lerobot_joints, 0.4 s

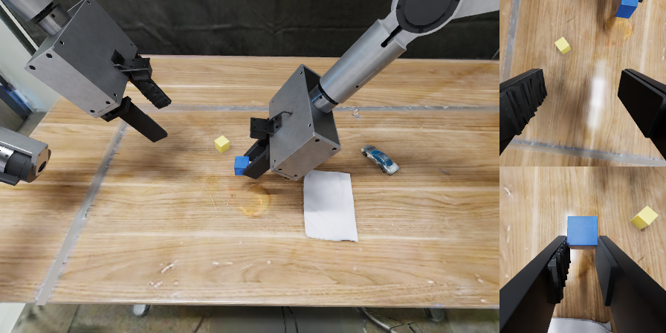R joints 72 70 -41 -81 145 42 -30, 591 -10 97, 1 51 -86, 100 -2 0, 24. L joints -30 68 -61 -89 -78 120 0, 646 155 156, 5 -43 -90, -99 -13 0, 72. Base. Head 0 54. Camera 338 -3 437, 59 0 -81, 1 -100 1
{"right_j1.pos": 71.5, "right_j2.pos": 70.5, "right_j3.pos": -41.3, "right_j4.pos": -80.6, "right_j5.pos": 145.3, "right_j6.pos": 42.1, "right_j7.pos": -29.9, "right_grip.pos": 34, "left_j1.pos": -30.3, "left_j2.pos": 67.8, "left_j3.pos": -61.1, "left_j4.pos": -88.8, "left_j5.pos": -77.8, "left_j6.pos": 120.2, "left_j7.pos": 0.5, "left_grip.pos": 100, "forward.pos": 0.0, "left.pos": 0.0, "turn_left.pos": 0.0, "pan.pos": 0.0, "tilt.pos": 54.4}

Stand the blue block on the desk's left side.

{"right_j1.pos": 71.5, "right_j2.pos": 70.5, "right_j3.pos": -41.3, "right_j4.pos": -80.6, "right_j5.pos": 145.3, "right_j6.pos": 42.1, "right_j7.pos": -29.9, "right_grip.pos": 30, "left_j1.pos": -30.4, "left_j2.pos": 67.3, "left_j3.pos": -47.7, "left_j4.pos": -92.2, "left_j5.pos": -82.7, "left_j6.pos": 103.0, "left_j7.pos": -0.5, "left_grip.pos": 100, "forward.pos": 0.0, "left.pos": 0.0, "turn_left.pos": 0.0, "pan.pos": 0.0, "tilt.pos": 54.3}
